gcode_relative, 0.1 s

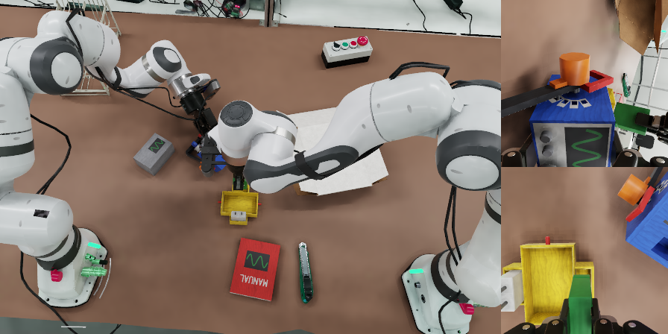R 234 57 108, 0 0 -100, 100 2 0, 21. L 385 154 63, -71 -56 -42, -23 -38 90, 65. Camera -200 1 1110, 43 3 -90, 8 -100 1

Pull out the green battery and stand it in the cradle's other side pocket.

T1 G91 G1 X0.5 Y0.2 Z-3.1 A0.0 B0.0 C0.0 S0.1
T2 G91 G1 X0.0 Y0.0 Z0.0 A0.0 B0.0 C0.0 S25.4
